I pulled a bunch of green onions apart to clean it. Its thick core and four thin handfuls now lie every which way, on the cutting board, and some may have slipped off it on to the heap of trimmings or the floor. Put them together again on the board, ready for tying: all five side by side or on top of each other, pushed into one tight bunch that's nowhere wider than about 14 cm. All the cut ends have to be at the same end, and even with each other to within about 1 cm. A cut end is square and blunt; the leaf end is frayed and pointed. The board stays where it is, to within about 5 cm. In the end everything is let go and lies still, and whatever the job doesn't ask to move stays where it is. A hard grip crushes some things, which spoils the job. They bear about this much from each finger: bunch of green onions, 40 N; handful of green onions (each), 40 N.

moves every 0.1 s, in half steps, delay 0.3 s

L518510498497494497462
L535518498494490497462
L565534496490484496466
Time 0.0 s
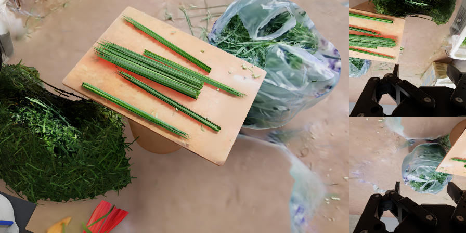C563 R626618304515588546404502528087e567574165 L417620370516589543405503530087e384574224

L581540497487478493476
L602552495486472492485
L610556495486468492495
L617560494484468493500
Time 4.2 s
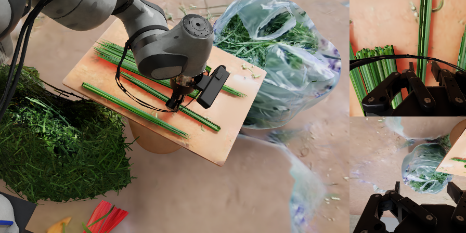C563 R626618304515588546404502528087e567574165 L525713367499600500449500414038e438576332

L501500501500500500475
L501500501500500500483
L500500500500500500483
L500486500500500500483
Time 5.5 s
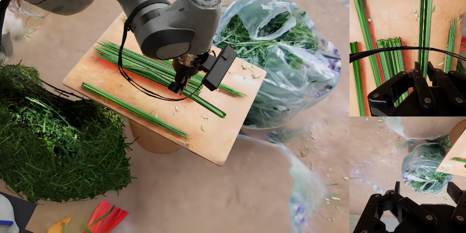C563 R626618304515588546404502528087e567574165 L524687371500600501451501413017e432566324

L474492536499492499490
L482492527499494499490
L493494510
L497496500
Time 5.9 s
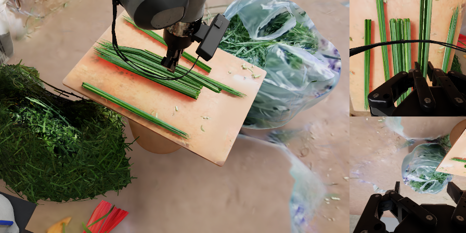C563 R626618304515588546404502528087e567574165 L517680381500600500458500409017e428562321

L501498496
hold
hold
hold
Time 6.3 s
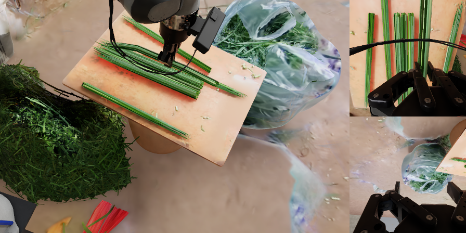C563 R626618304515588546404502528087e567574165 L516679383500600500459499409017e427562321

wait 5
L489518500
L477534500
L460562504
L451578505
L458580504
L469572503
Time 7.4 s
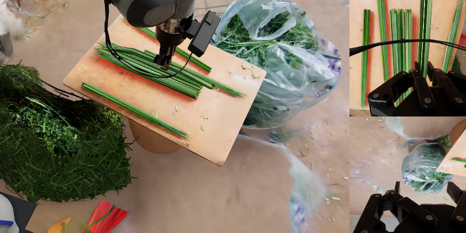C563 R626618304515588546404502528087e567574165 L512683382500600499459499409017e427562322

L489560503
L497560503
L503560503
L503558506
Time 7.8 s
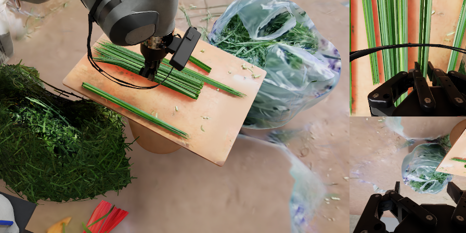C563 R626618304515588546404502528087e567574165 L504698382500600499459499409017e427565326

L502548507
L504538504
L503518503503500500514
L501506501503500500506
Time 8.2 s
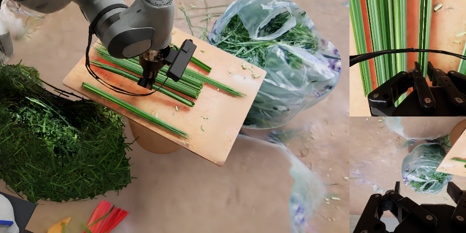C563 R626618304515588546404502528087e567574165 L504710382500600499459499409017e429570331

L500500500501500501506
hold
L499480501
L499462501
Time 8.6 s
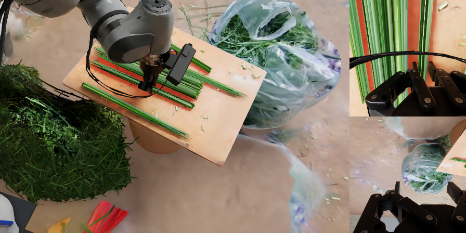C563 R626618304515588546404502528087e567574165 L504713382500600499459500409024e431571332

L477460486
L456476471
L444506466
L450518468
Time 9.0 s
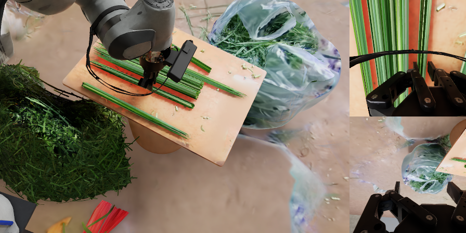C563 R626618304515588546404502528087e567574165 L504708382500600500459500409023e430569330

L477534483
L497540503
L512528522
L516512529
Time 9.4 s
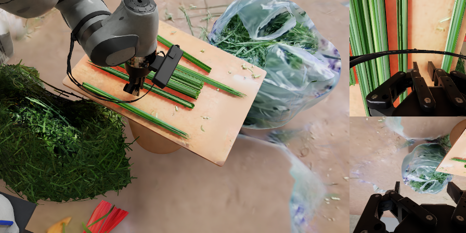C563 R626618304515588546404502528087e567574165 L494709376500600499459499409023e426564326

L513498532
L512500528
L506502511
L500496500
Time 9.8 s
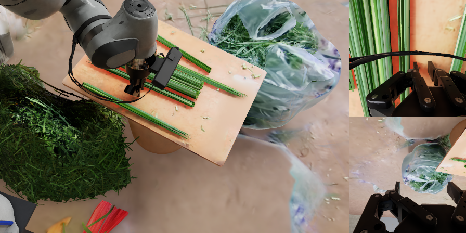C563 R626618304515588546404502528087e567574165 L495712380500600500459500409023e428568329

L500476497
L503462500
L506440506
L506428508
